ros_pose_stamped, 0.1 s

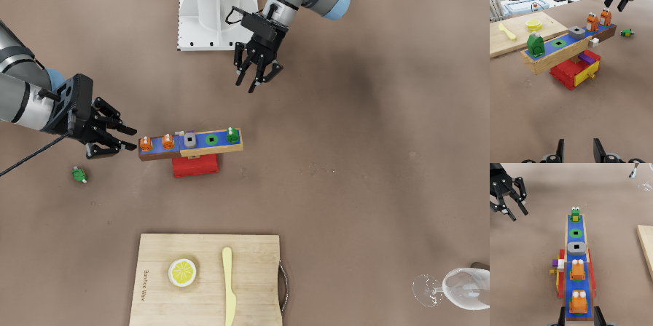R 502 -204 148, -4 66 -75, 100 6 0, 36. L 317 64 88, 54 -42 -73, -61 -79 0, 38. Camera 848 10 803, -39 5 -92, 5 100 4
right_pose: {position: {x: 0.5023, y: -0.2037, z: 0.1482}, orientation: {x: -0.639, y: -0.682, z: -0.244, w: 0.258}}
right_gripper: {position: 0.0356}
left_pose: {position: {x: 0.3168, y: 0.0637, z: 0.0879}, orientation: {x: 0.881, y: -0.300, z: 0.346, w: 0.119}}
left_gripper: {position: 0.0377}

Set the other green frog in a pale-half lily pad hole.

right_pose: {position: {x: 0.5024, y: -0.2088, z: 0.1658}, orientation: {x: -0.639, y: -0.683, z: -0.243, w: 0.257}}
right_gripper: {position: 0.0350}
left_pose: {position: {x: 0.3170, y: 0.0637, z: 0.0880}, orientation: {x: 0.881, y: -0.300, z: 0.347, w: 0.119}}
left_gripper: {position: 0.0373}
